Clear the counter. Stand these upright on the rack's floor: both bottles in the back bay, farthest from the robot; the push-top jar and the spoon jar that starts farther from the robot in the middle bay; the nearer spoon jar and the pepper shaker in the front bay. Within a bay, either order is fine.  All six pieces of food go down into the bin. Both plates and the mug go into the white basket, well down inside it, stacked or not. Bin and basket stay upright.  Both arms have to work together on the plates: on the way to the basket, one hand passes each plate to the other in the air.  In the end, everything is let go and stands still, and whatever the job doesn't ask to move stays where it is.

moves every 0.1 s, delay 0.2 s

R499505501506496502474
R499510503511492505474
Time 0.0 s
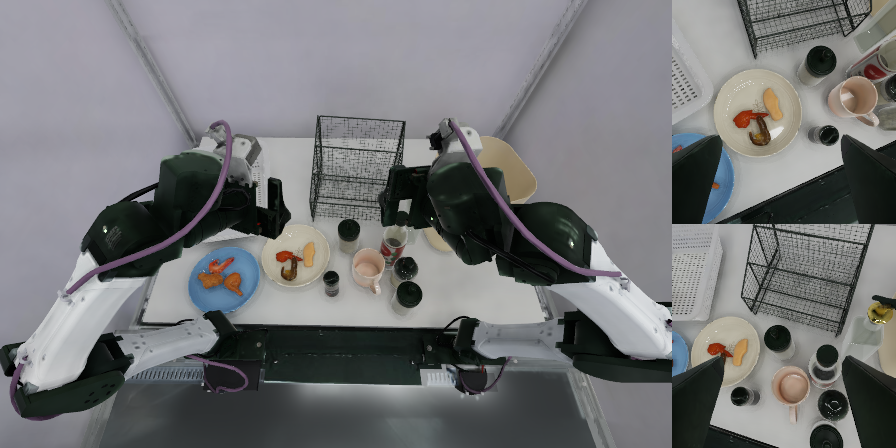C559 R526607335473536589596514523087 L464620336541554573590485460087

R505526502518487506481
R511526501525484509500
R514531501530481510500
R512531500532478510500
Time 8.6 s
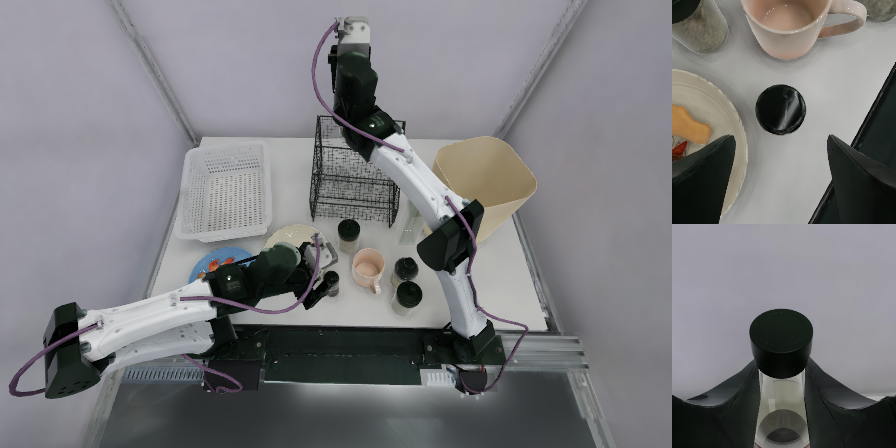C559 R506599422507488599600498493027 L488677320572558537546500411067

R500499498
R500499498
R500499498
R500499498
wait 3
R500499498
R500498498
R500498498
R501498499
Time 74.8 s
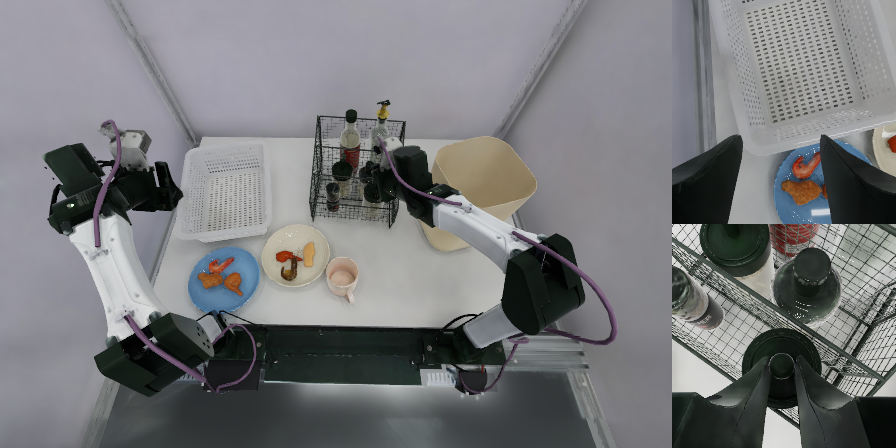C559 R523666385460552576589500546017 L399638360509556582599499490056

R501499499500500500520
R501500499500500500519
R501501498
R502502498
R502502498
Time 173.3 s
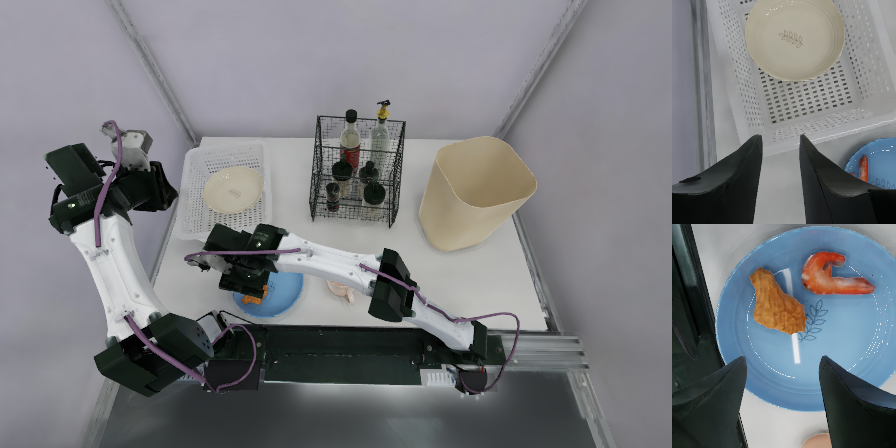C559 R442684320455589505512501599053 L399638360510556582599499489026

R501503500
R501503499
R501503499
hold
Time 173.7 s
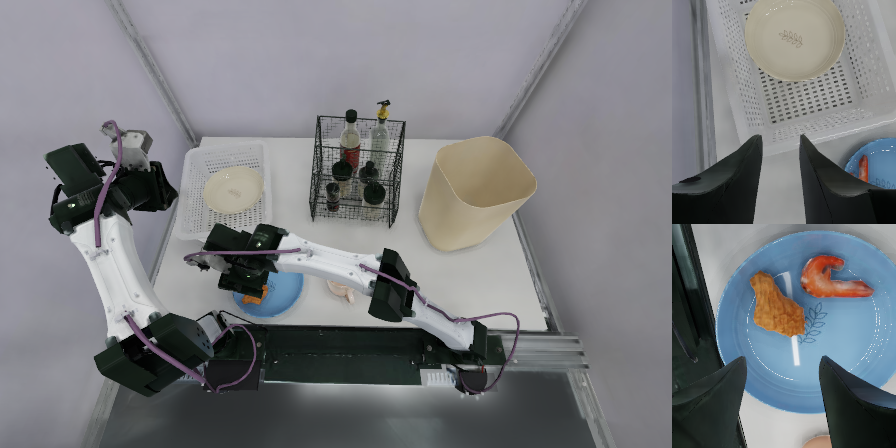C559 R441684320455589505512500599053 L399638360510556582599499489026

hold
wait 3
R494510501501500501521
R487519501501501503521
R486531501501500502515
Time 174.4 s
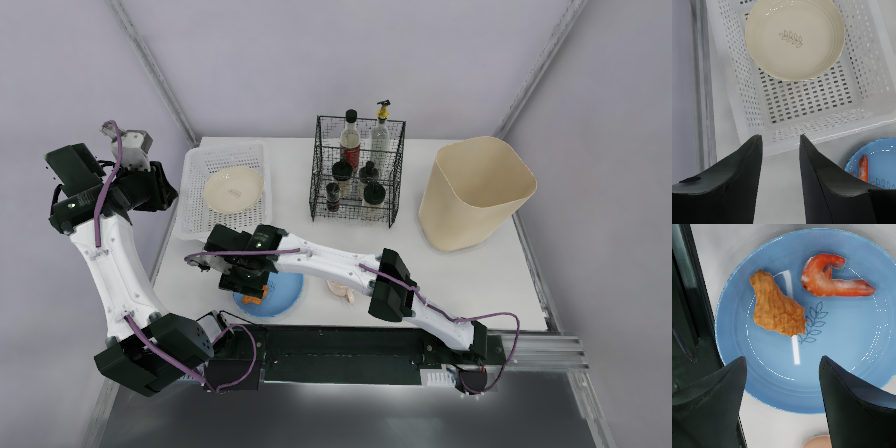C559 R442685320455589505512501599055 L399638360510556582599499489026

R487536502
R491533501
R494527500
R493519500501501503500
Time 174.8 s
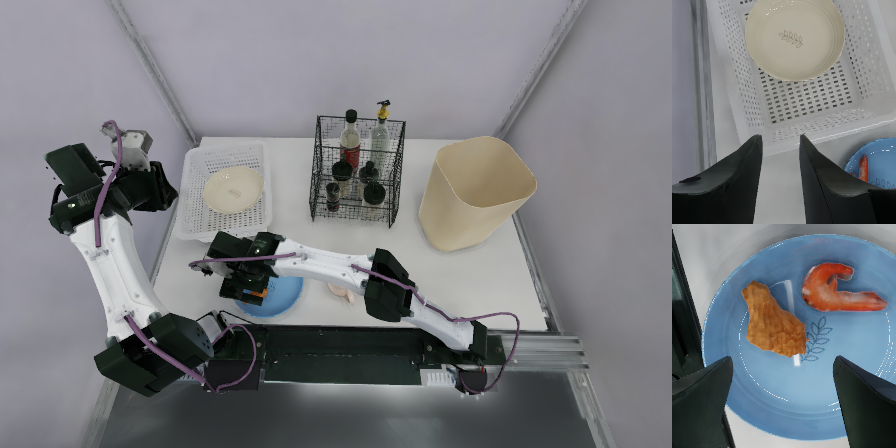C559 R440694320456590505512501599073 L399638360510556582599499489026

R492512501502500504500
R492505503502501504500
R496506503
R498502503
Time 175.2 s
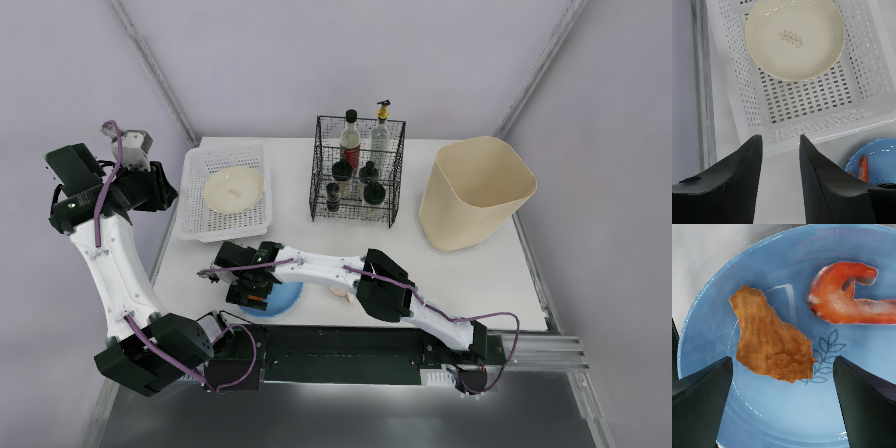C559 R441704320457590504512501599073 L399638360510556582599499489026

R498499503
R500499501
R502499500
R503499500
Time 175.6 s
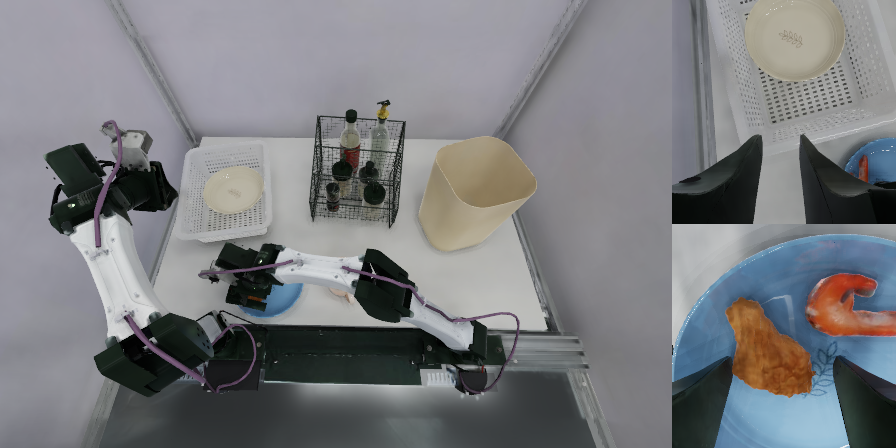C559 R439705320455589505512500599073 L399638360510556582599499489026

R503499501
R503499501
R503499500
R503499500500500499460
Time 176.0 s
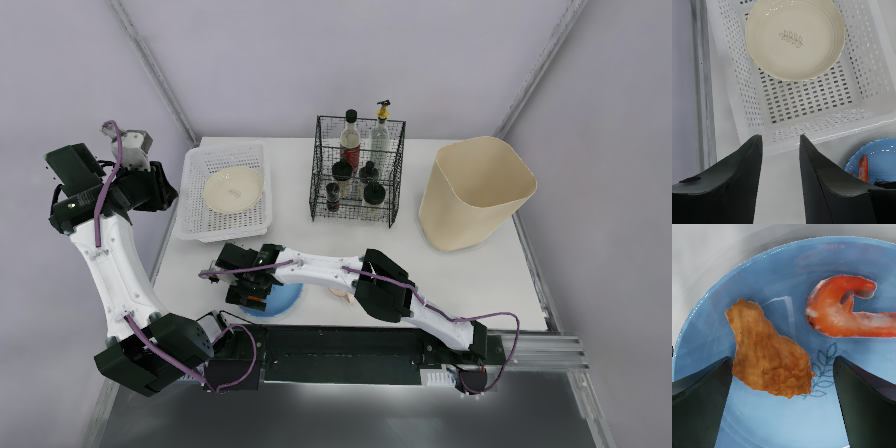C559 R439705320455589506512500599073 L399638360510556582599499489026

R503499500500500499460
R503499500499501498460
R503499499500500498460
R503499499500500498460
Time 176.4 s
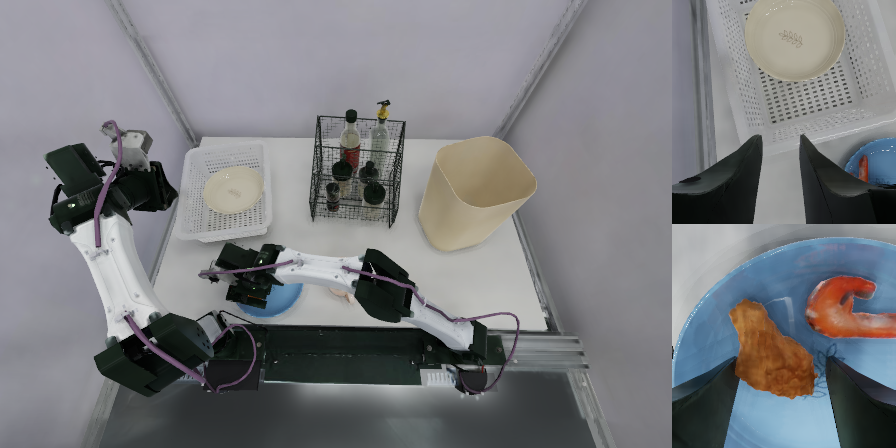C559 R439705320454589506512500599062 L399638360510556582599499489026

R509486501499500498490
R516473504499501497490
R524454509500505498490
R529435516501508502490
R541421527504517507490
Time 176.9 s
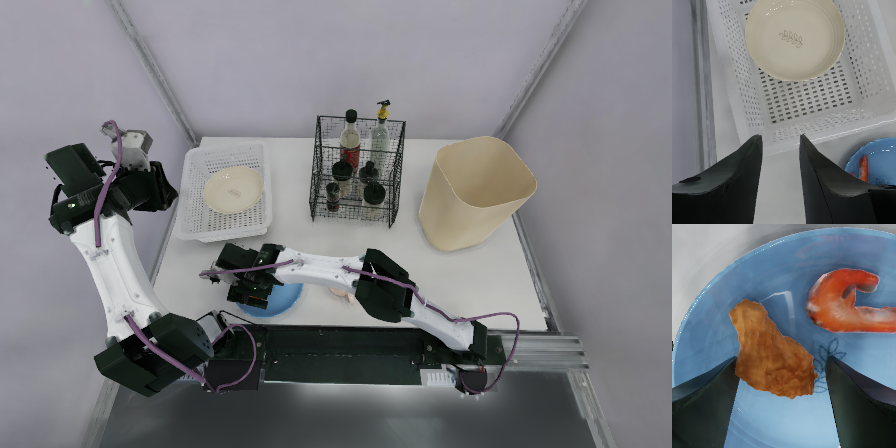C559 R441705320457590505512501599062 L399638360510556582599499489026

R552414536506525512490
R564420539507531512490
R565428540509534513490
R563437538509535512490
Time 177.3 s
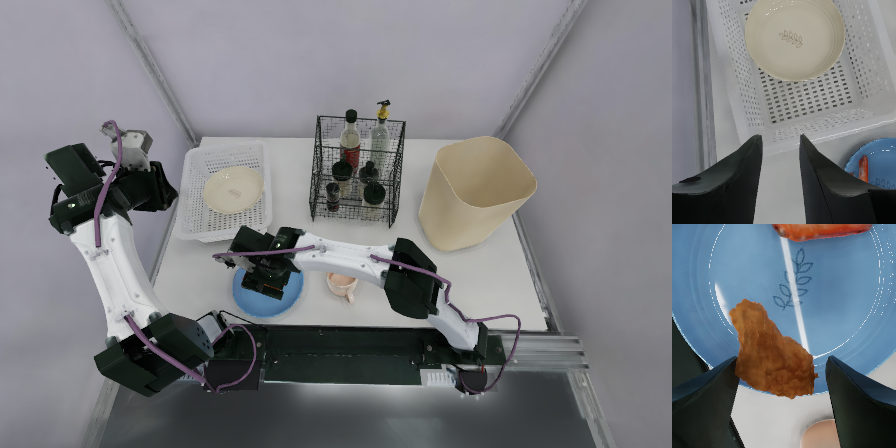C559 R457689324460591510526501597062 L399638360510556582599499489026

R564444537509535510490
R565444536510535509490
R569445536510535507490
R573445535510534505490
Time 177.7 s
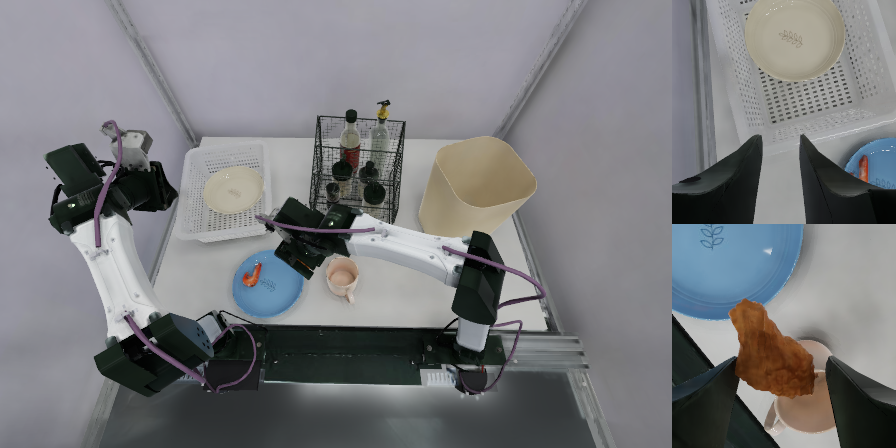C559 R479672333460587528555498584062 L399638360510556582599499489026

R575446534510534504490
R577449533510534503490
R579451531510534502490
R580452531510534502490
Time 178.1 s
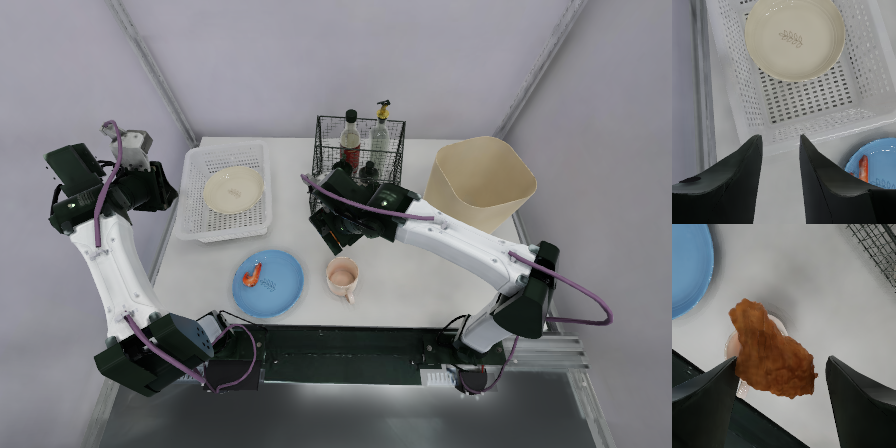C559 R500657342468582547578495562062 L399638360510556582599499489026

R580449532511534502490
R579446533513534502490
R579444533514534502490
R580446531514534502490
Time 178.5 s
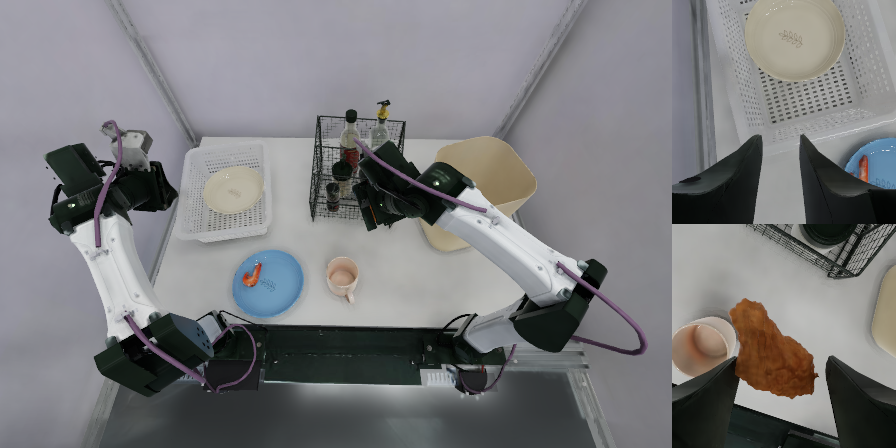C559 R524646350486580559594492533062 L399638360510556582599499489026

R582448531514534502490
R583450530514533502490
R583450530515533501490
R582453533516532501490
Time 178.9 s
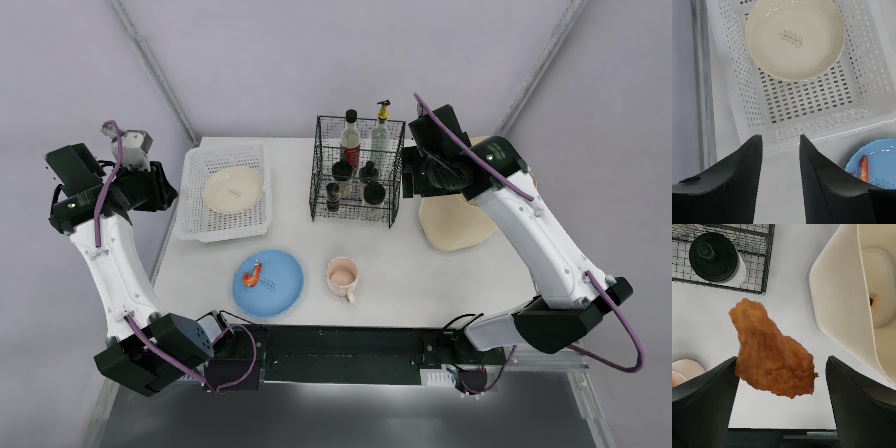C559 R548633360506574567600492500062 L399638360510556582599499489026

R581457537516531501490
R573474539514527501490
R564486539513523501490
R542502533510515502490
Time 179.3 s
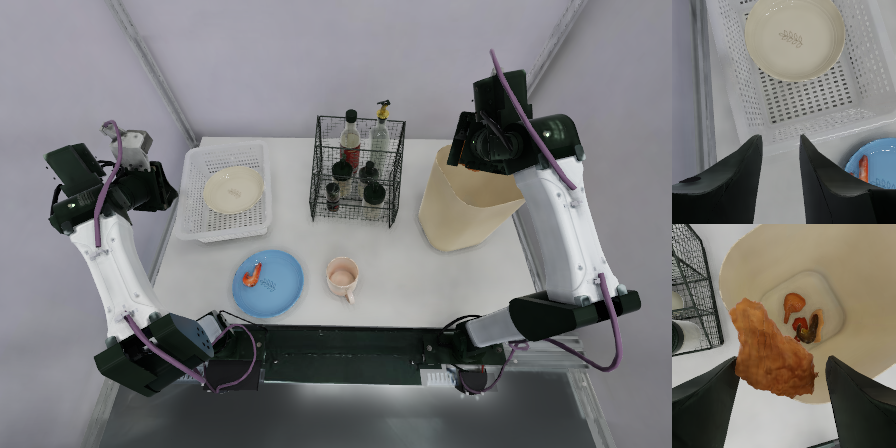C559 R571622366525567570596495471062 L399638360510556582599499489026

R525512528508509502490
R512534524501504505490
R506548521497502508490
R504556520495501510490
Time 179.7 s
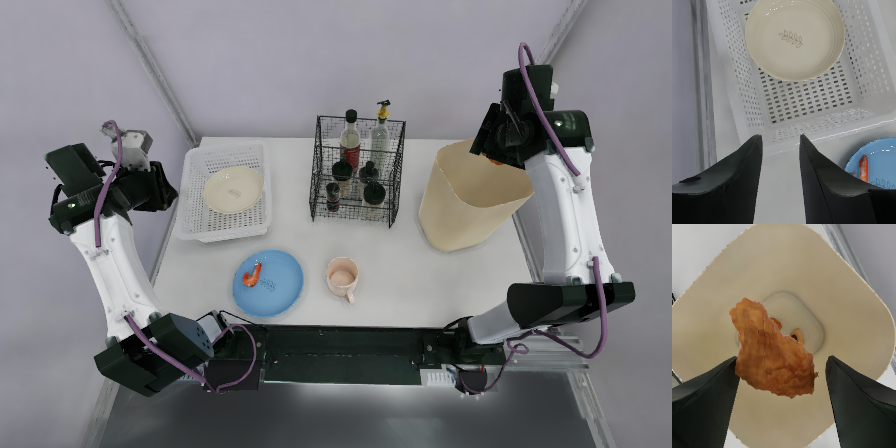C559 R587627374538566565588497452062 L399638360510556582599499489026

R503562521495501510490
R502564522496501509490
R501564523499501508490
R501561521501501507490
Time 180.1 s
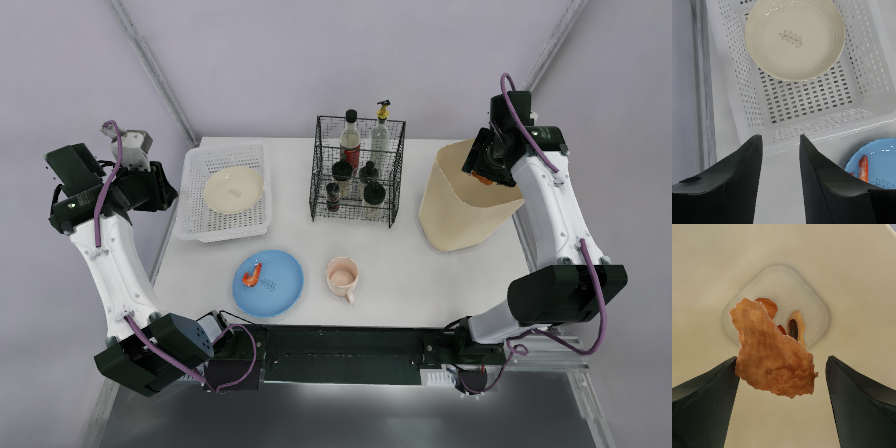C559 R589648374533577554587496451062 L399638360510556582599499489026

R500558519503501505490
R499554516503501506490
R498552514501501506490
R498548511499501507490
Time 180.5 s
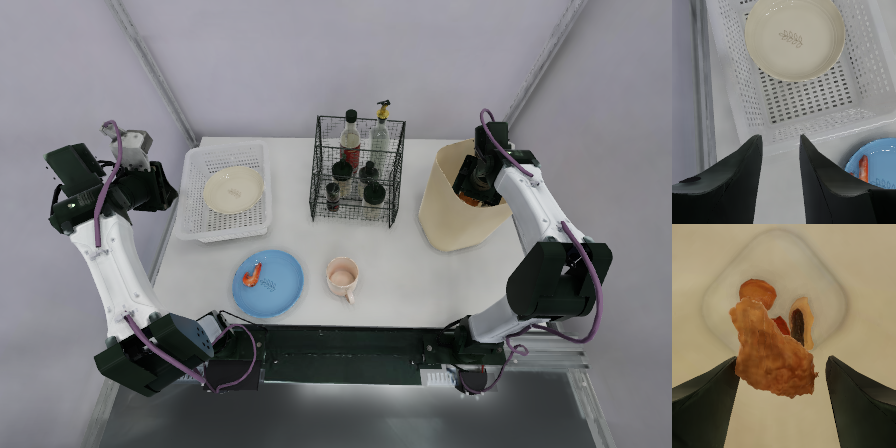C559 R589671373529585545587496452062 L399638360510556582599499489026

R497545509497501507490
R498539506496502507490
R499534504496502506490
R500521506499502504490
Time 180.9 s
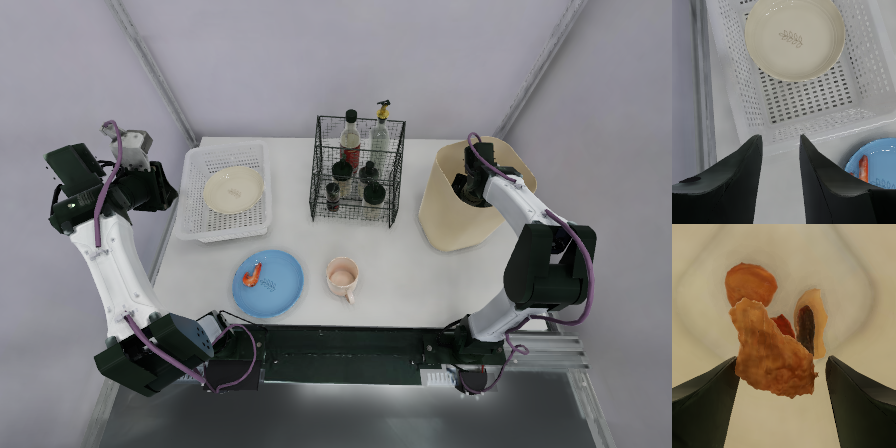C559 R587688371523590537588497452062 L399638360510556582599499489026

R501510508502502503490
R502501510504501501490
R503498511504501501490
R503499510504502501490
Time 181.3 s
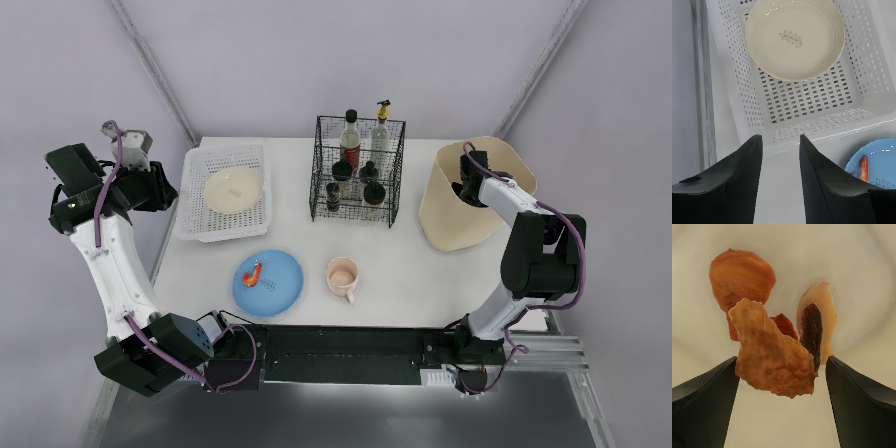C559 R587695370520593531587497452062 L399638360510556582599499489026

R503499510504502501490
R503499509503501500490
R502499507
R501499505
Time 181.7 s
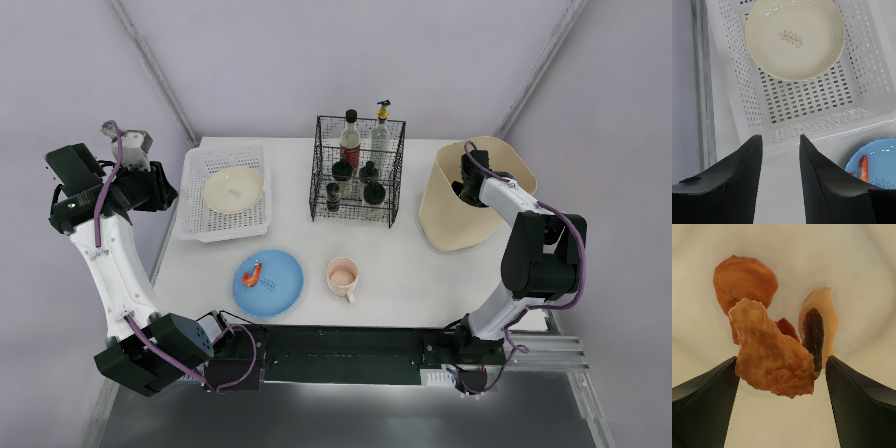C559 R587695371520592533587499451062 L399638360510556582599499489026

R500498504
R500497503
R500496503
R500496503
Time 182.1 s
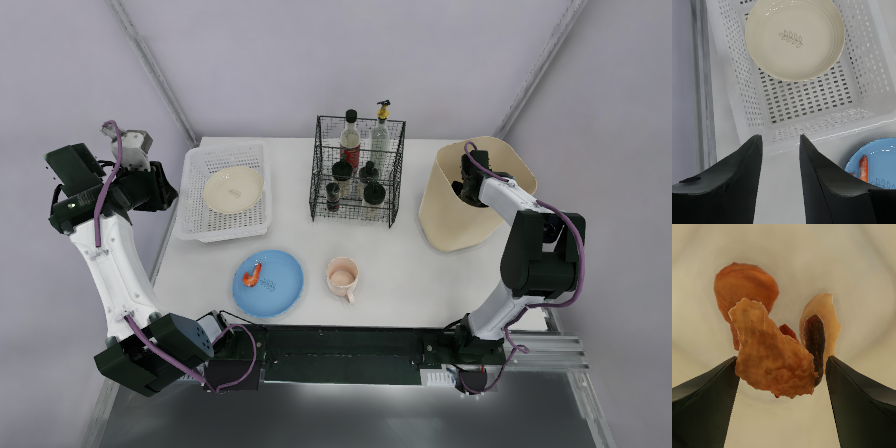C559 R587696372520592533587499451062 L399638360510556582599499489026

R500496502
R500497501
hold
hold
hold
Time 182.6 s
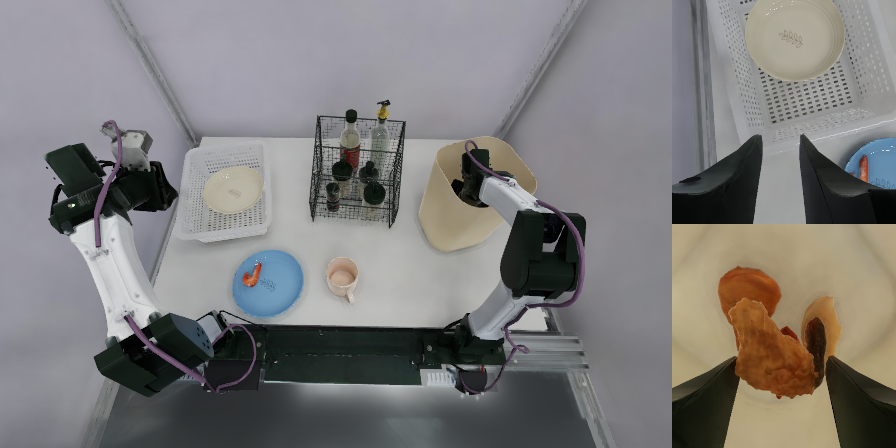C559 R587695373520592534587499451062 L399638360510556582599499489026

R500500499500500500514
R500500499500500500513
R500500499500500500512
hold
hold
